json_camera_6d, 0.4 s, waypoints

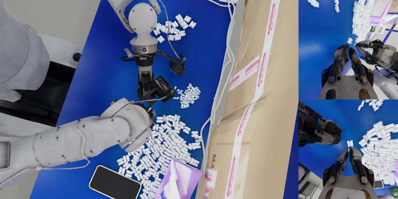R -11 44 765, 17 -6 98, 67 74 -7, 3. L -7 -6 779, 6 91 41, 5 41 -91, 0. Camera 790, 0 -20 -98
{"right": {"position": [-0.011, 0.044, 0.765], "rotation": [0.722, -0.672, -0.166, 0.672, 0.738, -0.067], "gripper": 0.003}, "left": {"position": [-0.007, -0.006, 0.779], "rotation": [0.997, -0.069, 0.019, 0.046, 0.409, -0.911], "gripper": 0.000}}

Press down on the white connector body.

{"right": {"position": [0.002, 0.051, 0.759], "rotation": [0.416, -0.902, -0.114, 0.909, 0.417, 0.016], "gripper": 0.000}, "left": {"position": [-0.009, 0.006, 0.780], "rotation": [0.997, -0.071, 0.021, 0.049, 0.414, -0.909], "gripper": 0.000}}
